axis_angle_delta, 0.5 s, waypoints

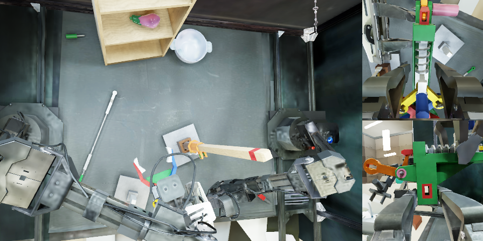R -242 47 196, -27 84 46, 95 31 1, 26. L -201 67 246, 0 1 -100, -36 93 1, 36. Camera -4 200 850, 6 -26 -96, -1 -97 26

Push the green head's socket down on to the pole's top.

right gripper: 1.4
left position: -0.4 0.8 12.7; rotation: -0.76 0.12 -0.64 31.8; gripper: 3.7
